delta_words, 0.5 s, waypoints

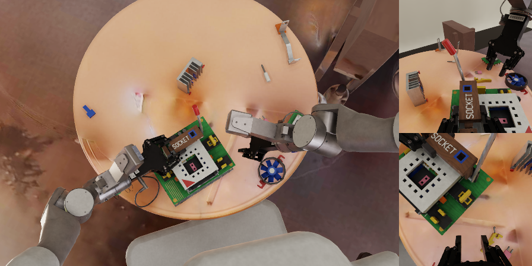R 109 1208 259, -49 87 12, 23 0 97, 31. L -54 1178 246, 80 28 53, 55 1 -84, 32. Camera 1304, 0 97 23, 100 0 0

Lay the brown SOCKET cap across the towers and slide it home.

R right 0 tipaway 0 close 1 L left 5 down 1 near 5 tipaway 0 close 14
